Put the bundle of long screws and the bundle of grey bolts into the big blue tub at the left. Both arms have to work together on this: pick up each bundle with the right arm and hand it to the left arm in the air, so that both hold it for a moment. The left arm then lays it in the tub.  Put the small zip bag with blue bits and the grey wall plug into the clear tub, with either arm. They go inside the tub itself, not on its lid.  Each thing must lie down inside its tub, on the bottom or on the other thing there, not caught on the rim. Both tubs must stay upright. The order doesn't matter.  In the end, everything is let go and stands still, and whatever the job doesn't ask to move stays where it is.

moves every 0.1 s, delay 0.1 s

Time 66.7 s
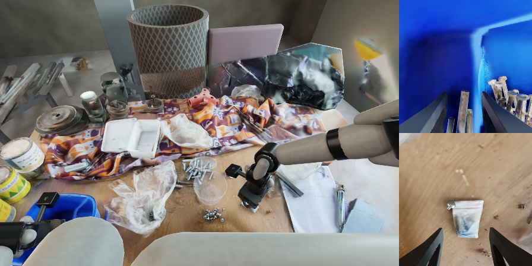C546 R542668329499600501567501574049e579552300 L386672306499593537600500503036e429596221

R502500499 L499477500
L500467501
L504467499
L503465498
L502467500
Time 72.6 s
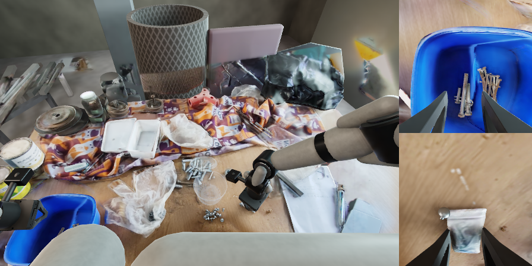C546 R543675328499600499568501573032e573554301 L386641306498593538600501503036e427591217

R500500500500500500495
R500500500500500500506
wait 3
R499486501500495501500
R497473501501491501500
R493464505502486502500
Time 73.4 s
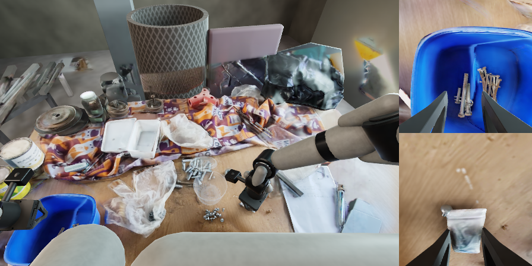C546 R542673328498600500565501576032e573552301 L386641306498593538600501503036e427591217

R492464506503484503500
R495477503502489502500
R490478505501490502500
R484475505501487503500
R483476505501488503500
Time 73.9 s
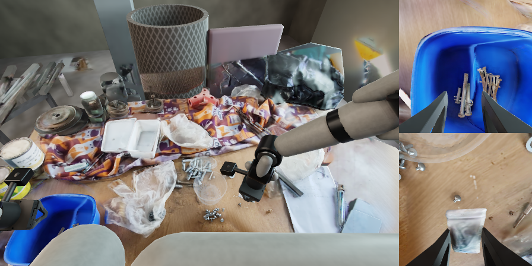C546 R538659330495600502546500589032e574540302 L386641306498593538600501503036e427591217

R478483509501493501500
R471490508500495500500
R462490507499495501500e483504507
R460492509e481508507
R464498509499499499500 Le504504502
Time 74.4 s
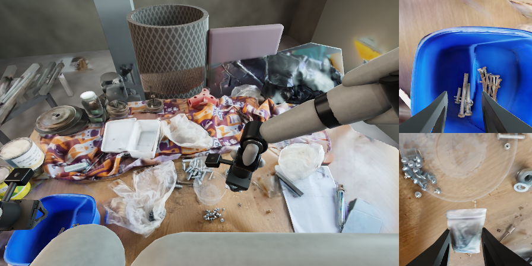C546 R525651335493600504535499594032e568535304 L386641306498593538600501503036e427591217

R463501507 Le504504502
R472500502
R473506501
R474515503498501499500
R479513502
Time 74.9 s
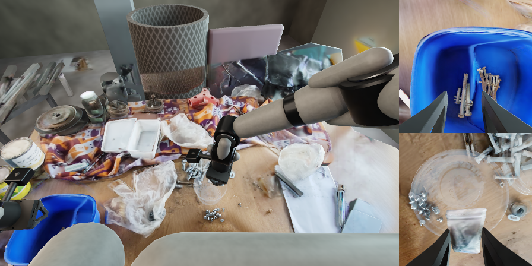C546 R512653340495600504535498594032e558540306 L386641306498593538600501503036e428592218

R481520496
R494531496
R499525497e497523498
R498524495e498522498
R496527496
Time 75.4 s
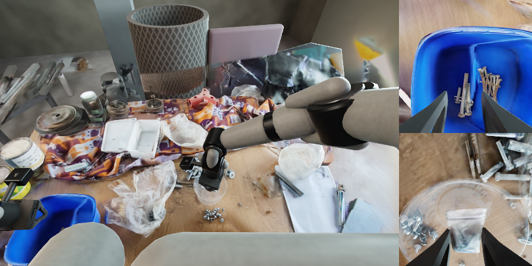C546 R507663340496600503534498594032e551551306 L386641306498593538600501503036e428592218

R500528498
R495523494
R495512496499500501514 L508500512500503501493
R497505497499500501511 L516500525500506501493
R498501498499500501507 L513498523501505501487
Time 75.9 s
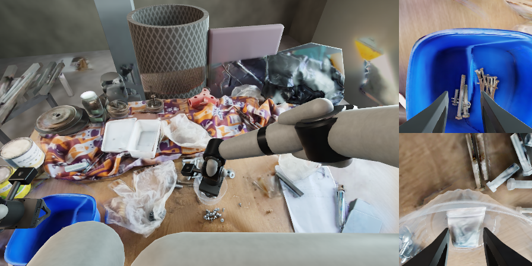C546 R507673340496600503535499594040e549558305 L389642308500593537600499500032e427593219

R499491499 L509494525502505503491e496502515
R499482500 L513497528501506502495
R498476500 L521498533501509501500
R503485501 L509495521501505502500
R504479502 L508495522501505502500
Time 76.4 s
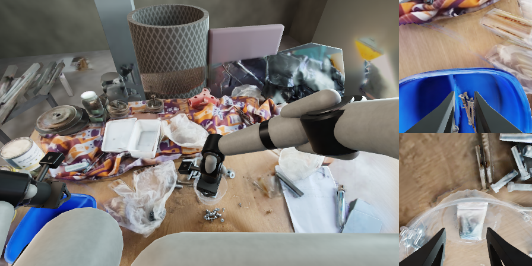C546 R505667339494600502533500594043e550554306 L397642321504592538599500489021e425594227

R502469501 L513498527501507502500
R500460502 L518497533502508502500
R502473504 L506496522502504502500
R514482503e517488500 L508496522502505502500
R525484501e524487498 L513499525501508503500
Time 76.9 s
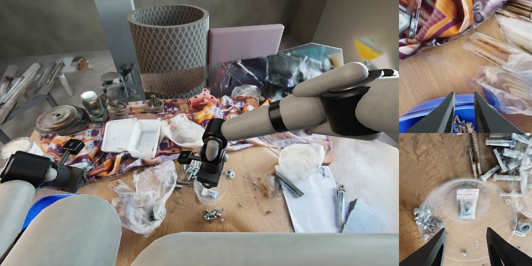C546 R506654339494600502534500594043e555544307 L406642333508592539598501479021e422593235

R533481502 L521499530501510502500
R524486505 L508496521502506503500
R524493503 L509496519502507503500
R531498500 L516499521502509503500
R536498499 L524500525502512502500
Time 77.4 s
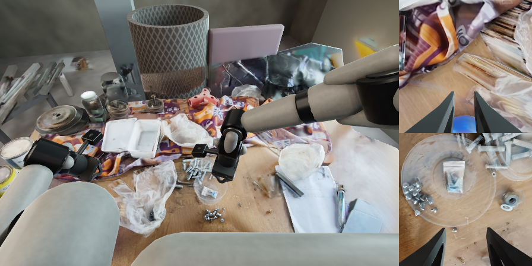C546 R518649340495600502535500594043e565538305 L416642343512591539594502465021e420590243

R529497504 L510497518502507503500e493490514
R527497503 L510497515502507503500
R529497500 L517500515502510502500
R536497500 L525502518502513501500
R530498502e518496492 L511500513501507502500
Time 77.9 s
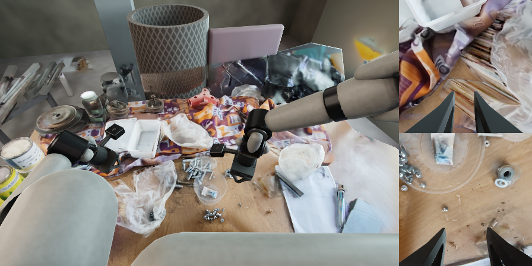C546 R533648341494600502534500594043e573534302 L428643351518591538586504449021e418587250

R527497502e517496492 L511498512502507502500
R528497500 L517500512502510502500
R534497501 L524503512501513501500
R529498501 L512500509501508502500
R528497501 L511498512502507502500
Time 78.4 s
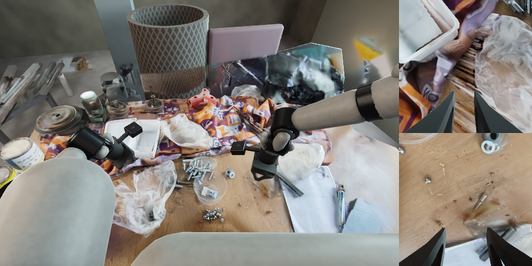C546 R549647342495600502535499594043e581530298 L438645357524590536576506435021e417584256

R531497501 L518501513502510502500
R537496502 L525502513502513501500
R530498502 L515499510502508500500
R513499501 L517499513502508501500
L525503514501512501500
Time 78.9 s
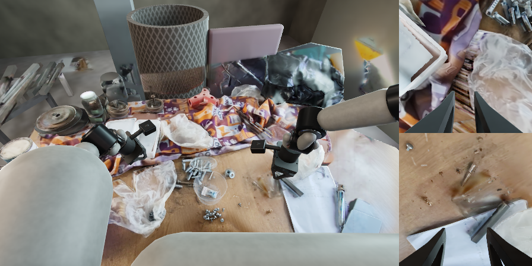C546 R563646343495600503536499593043e586528294 L447645362527590535564510424021e418582262

R497499499 L528502514502513500500
R497499499 L525499517503512501500
R498499499 L527501517502513501500
R498500499 L529501514502512500500
L527500516502512500500
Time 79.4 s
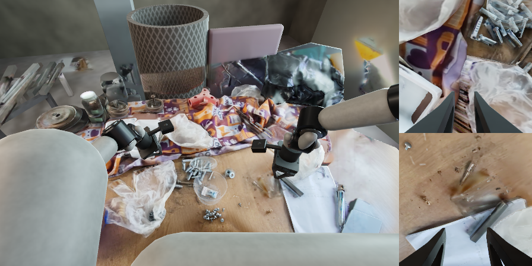C546 R563646343495600503536499593043e586527294 L461647368533590530545512412021e423582271

L528501517502514501500
L527501515502513500500
L527506514502511500500
L525515514502510501500
L528518511501510500500
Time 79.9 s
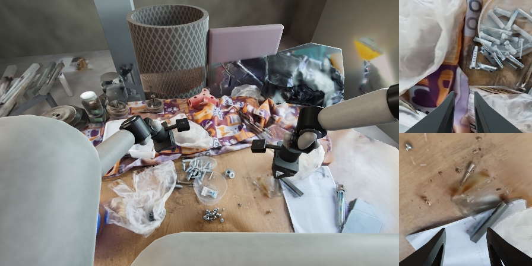C546 R562646343495600502535499594043e586527294 L474650375537590525526516405021e430582280

L519509507500507499500
L509510506
L503515505
L503518502
L504514502
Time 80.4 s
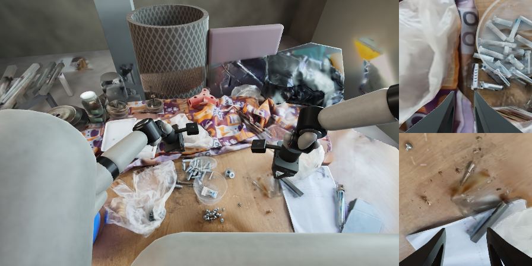C546 R563646343495600502535499594043e586527294 L481657378539590522517516403021e437584285

L502513501
L501511501
L500509502
L500508502
L500509502
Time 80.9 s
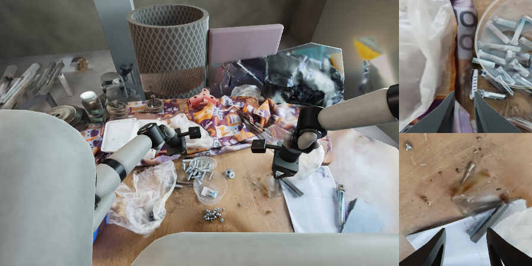C546 R563646343495600502535499594043e586527294 L483662379539590521517516403021e441586286

L500509502
L499506501
L498502501
L497501501
L498501501
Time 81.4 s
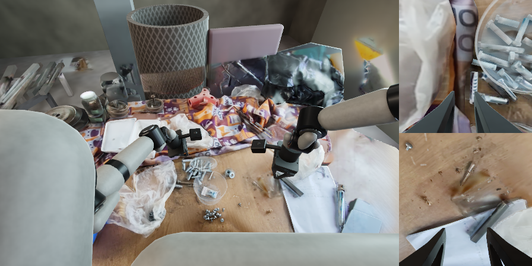C546 R563646343495600502535500594043e586527294 L484664379539590521517516403021e443586287

L498501501
L498502500
L499502499
L499501500
hold
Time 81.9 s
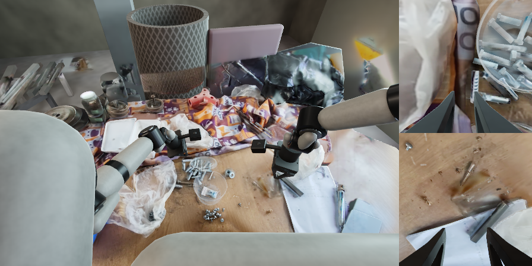C546 R563646343495600502535500594043e586527294 L483664379539589522518516403021e443587287

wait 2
L502501499
L503503498501499500500
L504505497
L505507495
L506505497500499500500
L506504497
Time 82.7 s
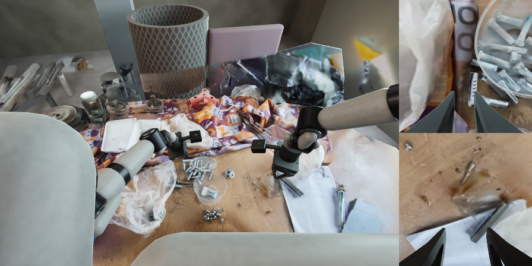C546 R563646343495600502535500594043e586527294 L484666379539589524519518403021e443588286

L504507496
L503508496499499500500
L503507498
L501508498
L500508498
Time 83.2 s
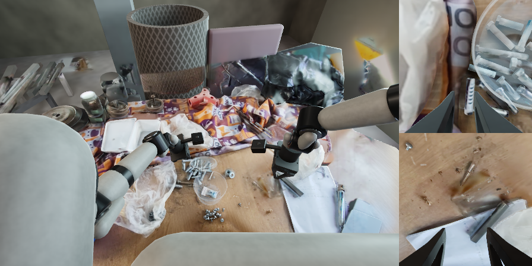C546 R563646343495600502535500594043e586527294 L485669378539589524520517404021e445589286

L501506499
L501506500
L501506500
L501506500
L501505500
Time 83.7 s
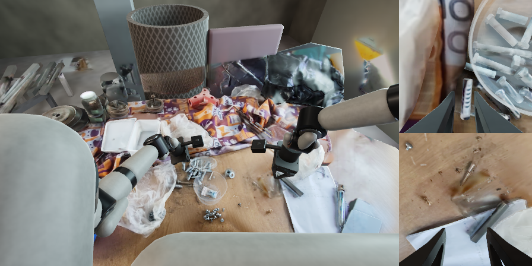C546 R563646343495600502535500594043e586527294 L485672378538589524521517404021e447590286

L501504500
L500504500
L500505500
L500505500
L500500500
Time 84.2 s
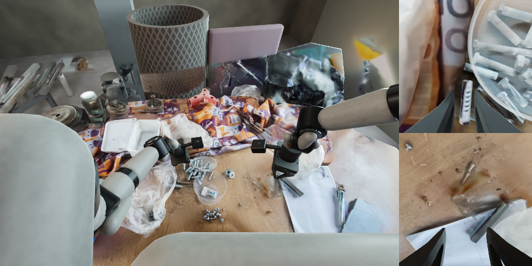C546 R562646343495600502535500594043e586527294 L485674378539589524521517404021e448590287

L500500500
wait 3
L501499499
L500499499500500500495
L500499500500500500495
L500499500500500500492
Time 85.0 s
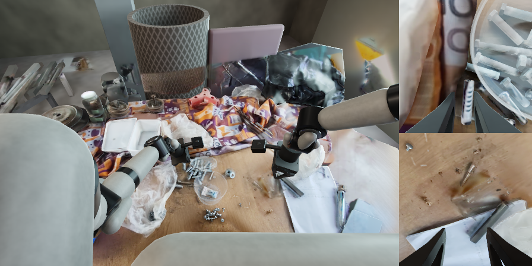C546 R563646343495600502535500594043e586527294 L485674378539589524521517404018e449590287

L500499500500500500493
L499499499500500500494
L500499500500500500495
L500499500500500500495
L499500499500500500495
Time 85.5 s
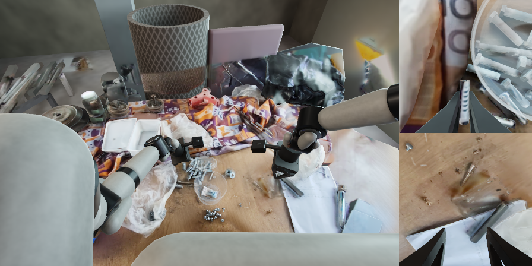C546 R563646343495600502535500594043e586527294 L486674379539589524520518404010e449590287

L500500500500500500506
hold
hold
hold
L500495500
L499490500
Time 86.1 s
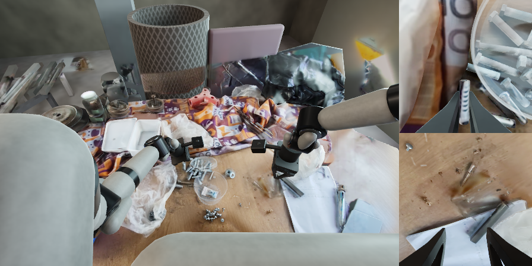C546 R563646343495600502535500594043e586527294 L486674379539589525520518404010e448590287

L496485499
L491485498
L490484497
L491483496
L496470496
